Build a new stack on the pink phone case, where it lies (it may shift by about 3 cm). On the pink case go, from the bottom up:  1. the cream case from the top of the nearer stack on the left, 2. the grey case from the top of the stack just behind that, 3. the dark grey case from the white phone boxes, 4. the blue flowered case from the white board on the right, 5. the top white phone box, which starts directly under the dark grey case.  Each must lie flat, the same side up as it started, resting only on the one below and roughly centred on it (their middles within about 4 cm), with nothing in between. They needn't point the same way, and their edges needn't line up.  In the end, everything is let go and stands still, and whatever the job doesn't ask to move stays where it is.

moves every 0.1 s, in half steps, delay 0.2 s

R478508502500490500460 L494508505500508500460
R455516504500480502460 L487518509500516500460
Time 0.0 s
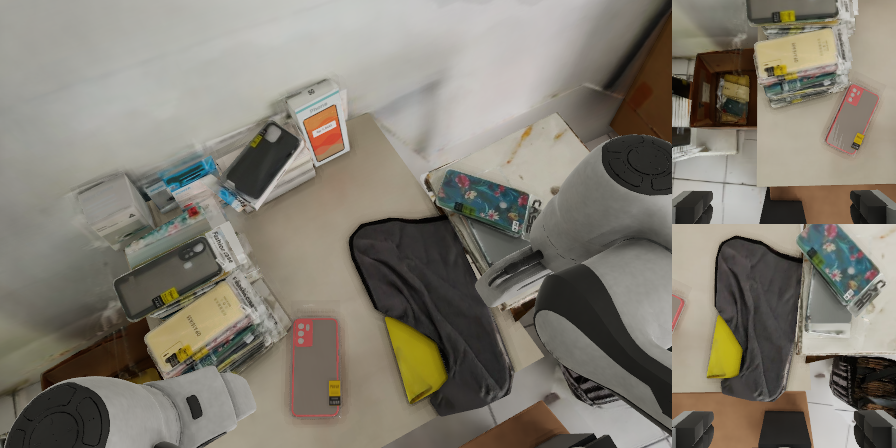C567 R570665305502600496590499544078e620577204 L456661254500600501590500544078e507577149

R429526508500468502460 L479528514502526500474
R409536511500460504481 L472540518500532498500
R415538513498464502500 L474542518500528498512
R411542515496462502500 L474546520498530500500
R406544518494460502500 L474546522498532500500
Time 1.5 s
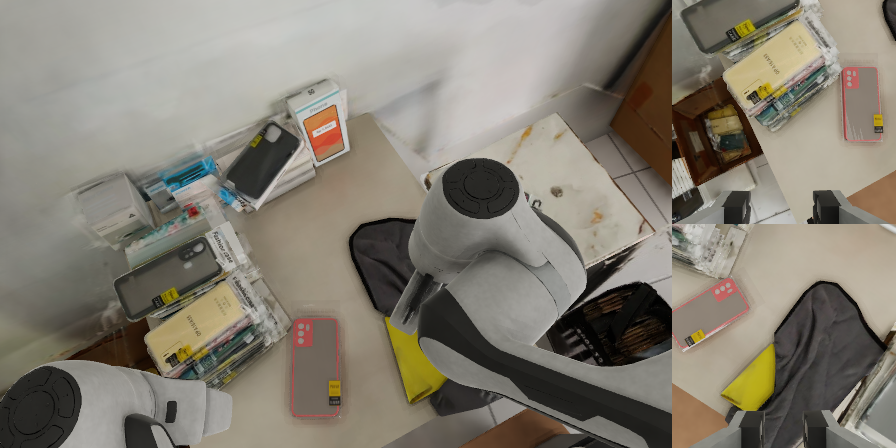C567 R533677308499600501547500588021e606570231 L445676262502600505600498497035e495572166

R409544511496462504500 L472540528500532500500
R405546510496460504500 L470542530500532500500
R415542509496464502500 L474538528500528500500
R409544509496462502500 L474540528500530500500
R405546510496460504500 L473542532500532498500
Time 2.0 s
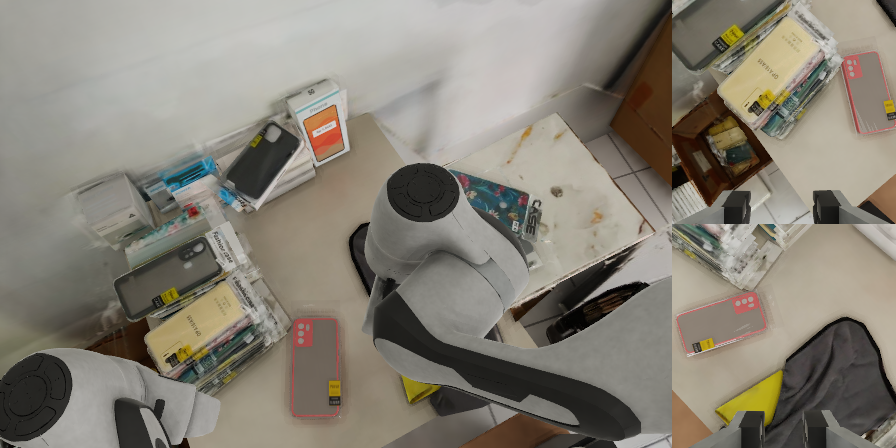C567 R520682309497600500527500596021e597571239 L441681265502600505598499480035e490571173

R415542511496464504500 L477538530500528498500
R411546511496462504500 L475540532500528496500
R405548510496460504500 L473542534500530496500
R415544507498464504500 L475538530502528498500
R409546507498462504500 L471542532502528498500
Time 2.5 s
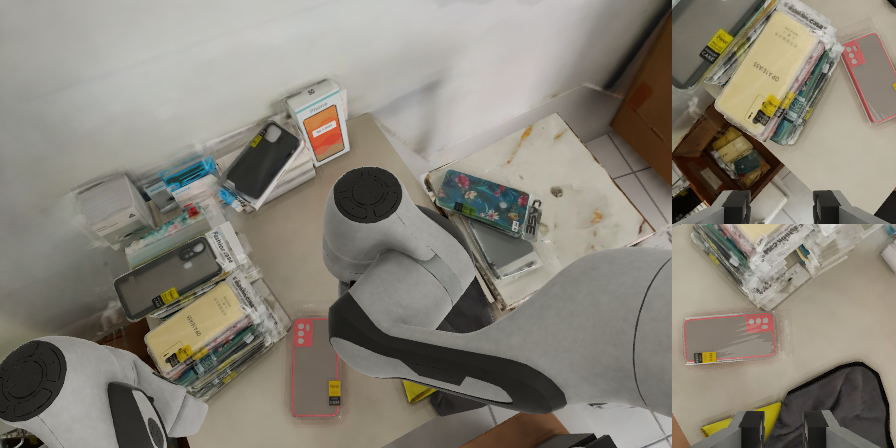C567 R505687310496600499501501600021e587574248 L436687269503600505592499460035e486571183

R405548508498460502500 L471544534502530498500
R415542509498464502500 L475538530500528498500
R411544511500462502500 L471542532500528498500
R407548511500458502500 L469544534500530498500
R419544509500462500500 L473540532502528498500
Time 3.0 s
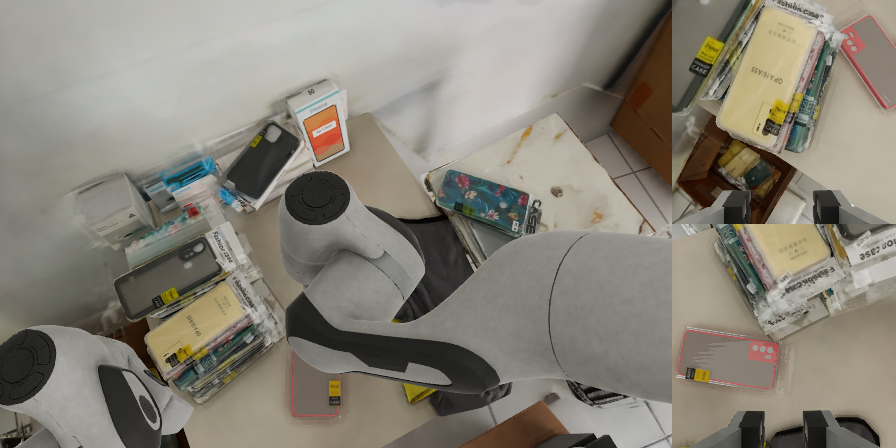C567 R492692310494600497481502598021e578579255 L432692273505600506584499446035e483572191

R415546509500460500500 L471542532502528500500
R417546509500462500500 L471540532500528500500
R421544508500464500500 L473538530500526500500
R441536507500472500500 L478530524500518498500
R449532506500476498500 L480528522502516498500
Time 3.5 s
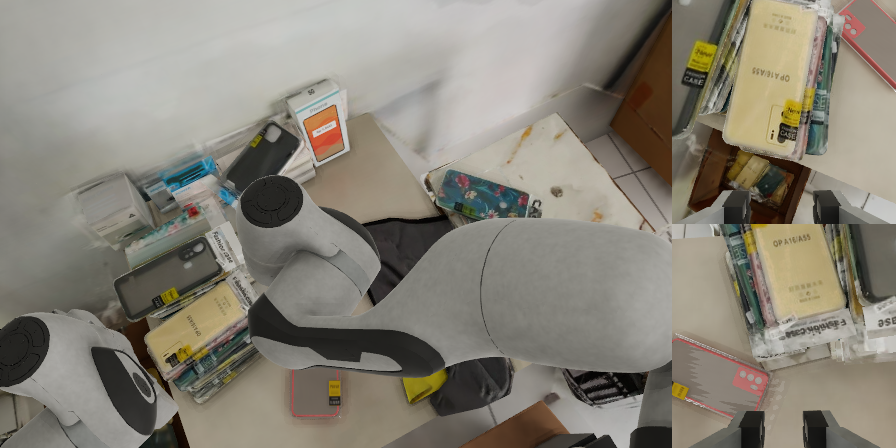C567 R477697310492600496458500591021e570585262 L427698277506600505572499431035e480575201

R457528507500478498500 L482526519502514498500
R459524505500480498500 L485524517502514498500
R462524503500480498500 L485522515502512500500
R466524503500482498500 L485520513502510500500
R470524502500484498500 L487520513502508498500
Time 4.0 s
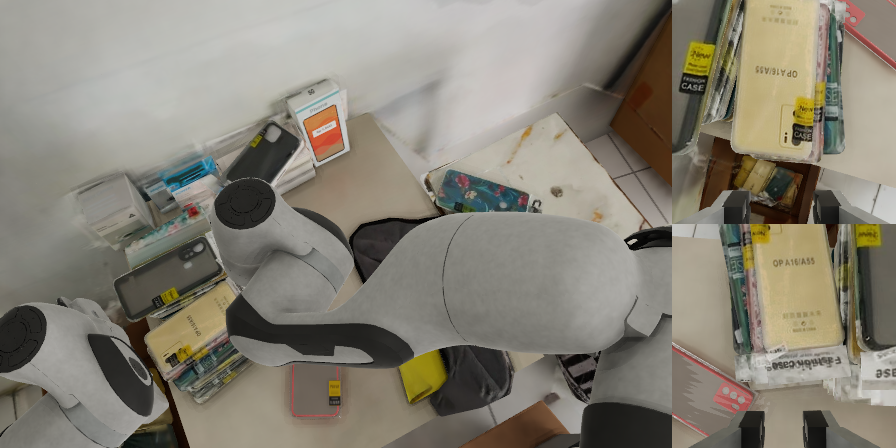C567 R470700311492600496448500586021e565589265 L425701280506600505566499425035e479576206

R472524502498486498500 L489518511502508498500
R474522502498486496500 L489518511502508498500
R474522504500486496500 L489518511500508498500
R480520504500490498500 L491516509500506498500
R484518503500492498500 L493514507
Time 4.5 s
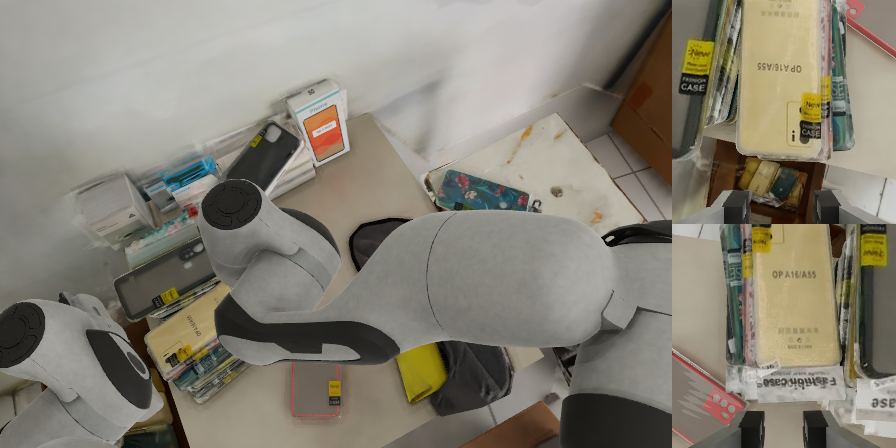C567 R466702311492600495442499582021e563592267 L424703281506600505562500421035e478578209

R490518501500494498500 L496512506
R492516501500494498500 L496510506
R492514501500494498500 L496510504
R492514501500494498500 L496506502
R492514501 L498504502
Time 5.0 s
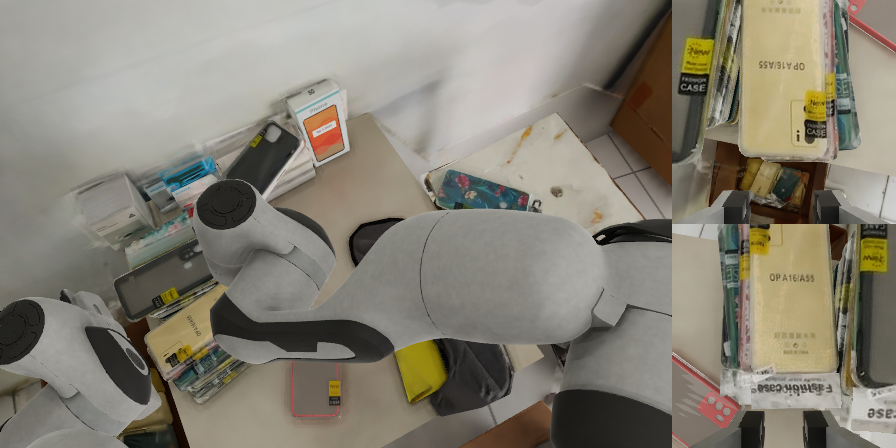C567 R465702311492600495441499581021e561593268 L423704282507600505560500420035e477578210

R494510502
R496506502
hold
hold
R502496498
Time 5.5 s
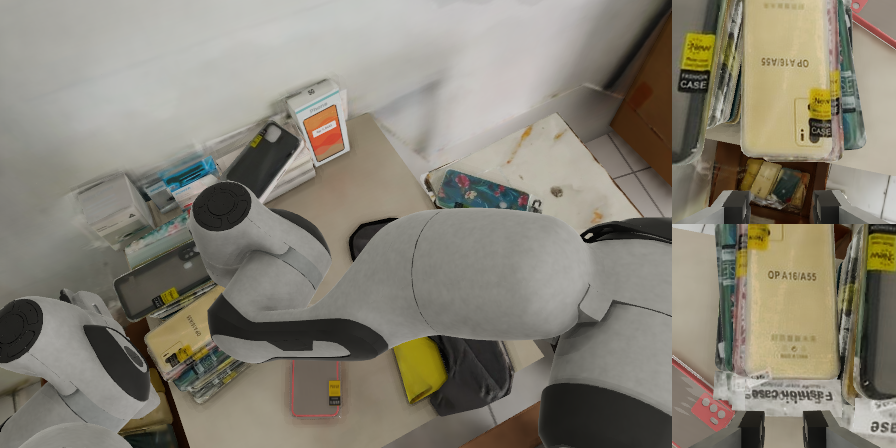C567 R464704311493600495439500579021e560595269 L422705282507600505560499420035e477579211

R502496498
R504496498
R504496498
R504496498
R504496498
R504496498
R504496498
R504498498
R504498498
R504498498
R504498498
R504498498
R504498498
R502514500 L504516498
R500530500 L506528498
R498540502 L506540496
R496540504 L504542498
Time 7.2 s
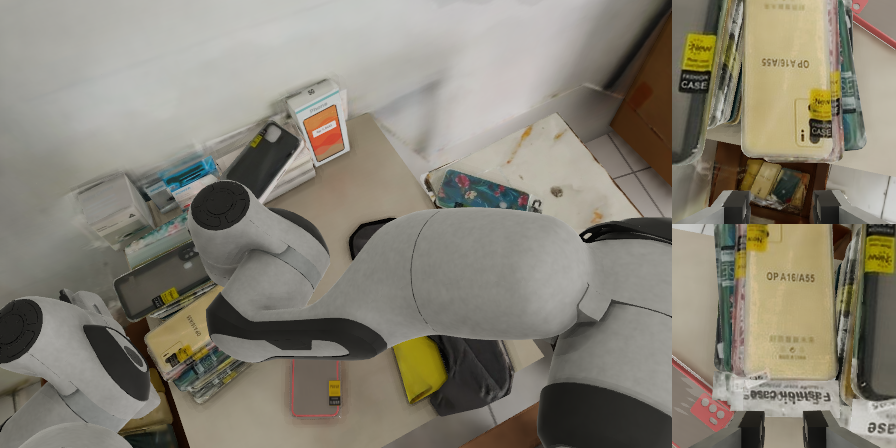C567 R464704311493600495439500579021e560595269 L423705282507600505561499420035e477579212

R491544507 L500544498
R489544509 L498542500
R487544509 L496538500
R487544509 L496536500
R487542509 L494534500
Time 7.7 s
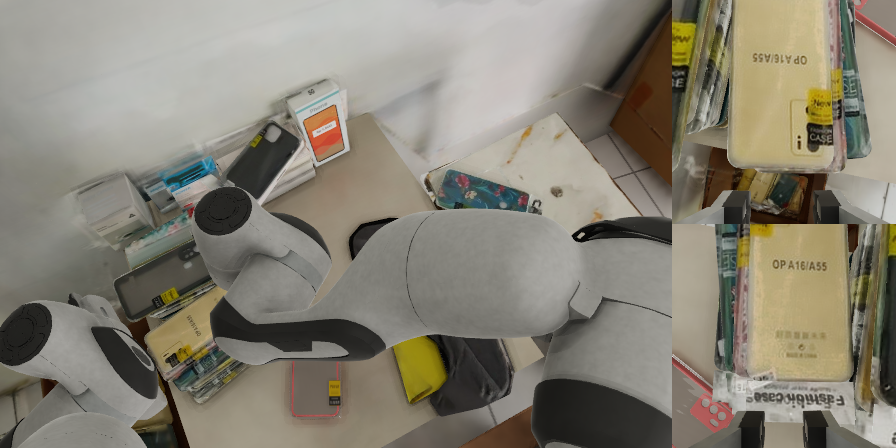C567 R465708311494600494439501579021e559596270 L424710282509600504561498420035e476581214

R487538509 L494530500
R487534509 L494528502
R485532509 L494526502e479510508
R485528509 L494522502e481508507
R485524509 L494518502
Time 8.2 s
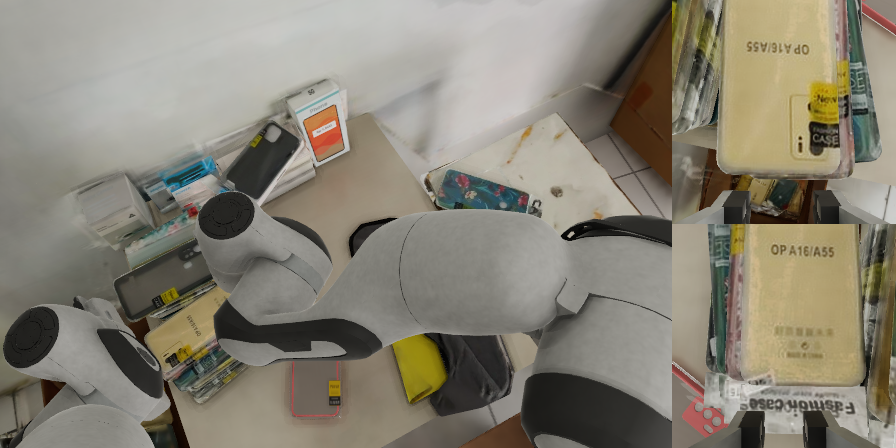C567 R465712311494600494439501579021e558598271 L424713282509600504561498420035e475582216

R485522509 L492516499
R485520509 L492514499
R487520507 L494514500
R488514505 L494512500
R490508505 L496510498
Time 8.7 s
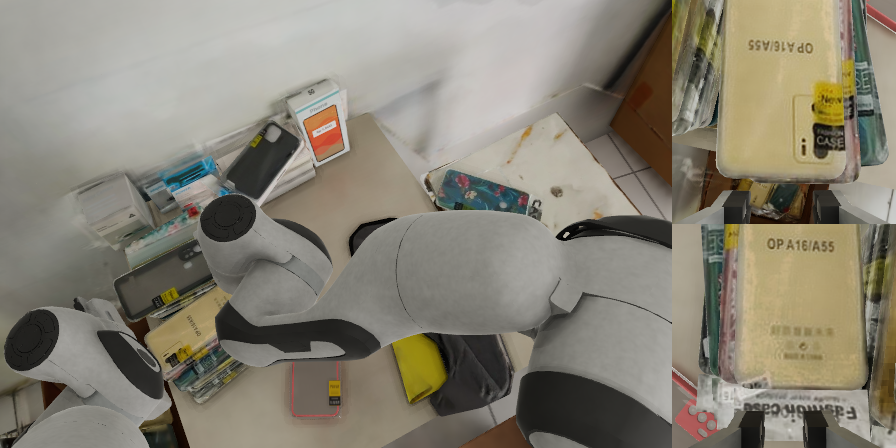C567 R465714311493600495438500579021e558599271 L424714282509599506561499420035e473582216

R492500505 L498506498
R496496504
R500494502
R502496498 L500496502
R504498496 L500496502
